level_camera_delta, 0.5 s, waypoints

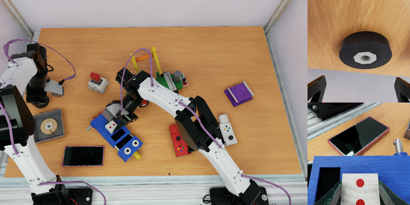R -151 797 249, -63 50 -60, -71 -6 70, 36. L -472 813 385, -45 89 -8, 18 0 -98, 78. Camera 863, 1 92 40, 100 -1 0

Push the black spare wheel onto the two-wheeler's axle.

R500500500500500500485 L499523492500500500499
